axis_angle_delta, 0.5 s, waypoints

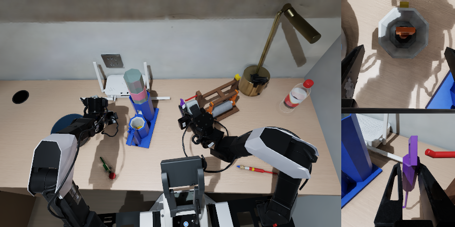R 382 -44 175, 91 35 -23, 36 -93 0, 16. L 419 286 91, 57 12 -81, 21 -98 0, 85. Camera 1 15 851, 47 -1 -88, -12 -99 -5

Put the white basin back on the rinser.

right position: 0.4 -0.8 -0.2; rotation: -0.23 0.68 0.70 0.7; gripper: 0.0
left position: 1.0 0.3 -1.9; rotation: -0.47 0.84 -0.27 0.1; gripper: 8.6
